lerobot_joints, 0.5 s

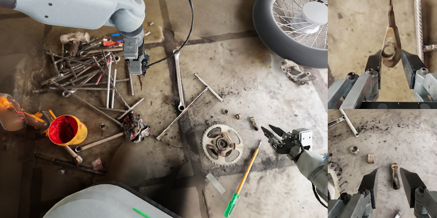R joints -67 56 15 79 12 -13 -32, 472 -232 104, 57 48 -67, 64 -77 0, 31. L joints 0 -49 76 -60 27 -32 45, 468 319 75, -7 -4 -100, -47 88 0, 25. Camera 192 64 704, 27 14 -95, 45 -89 0
{"right_j1.pos": -66.5, "right_j2.pos": 56.0, "right_j3.pos": 15.0, "right_j4.pos": 78.6, "right_j5.pos": 12.5, "right_j6.pos": -12.6, "right_j7.pos": -32.2, "right_grip.pos": 31, "left_j1.pos": -0.4, "left_j2.pos": -49.1, "left_j3.pos": 76.1, "left_j4.pos": -59.5, "left_j5.pos": 26.7, "left_j6.pos": -31.9, "left_j7.pos": 45.1, "left_grip.pos": 25}

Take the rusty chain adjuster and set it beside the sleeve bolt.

{"right_j1.pos": -66.5, "right_j2.pos": 56.0, "right_j3.pos": 15.0, "right_j4.pos": 78.6, "right_j5.pos": 12.5, "right_j6.pos": -12.6, "right_j7.pos": -32.2, "right_grip.pos": 33, "left_j1.pos": 0.2, "left_j2.pos": -50.4, "left_j3.pos": 72.0, "left_j4.pos": -60.7, "left_j5.pos": 13.5, "left_j6.pos": -24.5, "left_j7.pos": 52.0, "left_grip.pos": 0}
